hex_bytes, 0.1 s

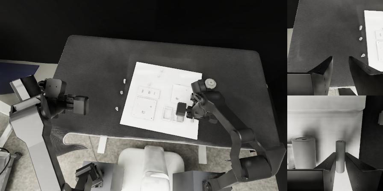R 255 816 273, 1 100 7, 98 0 -21, 12. L -261 592 270, 9 77 63, 99 -1 -13, 25. Camera 854, 1 90 43, 100 -2 0

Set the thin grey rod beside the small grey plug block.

8028487EA8038067FFEFF800800800800800800B65
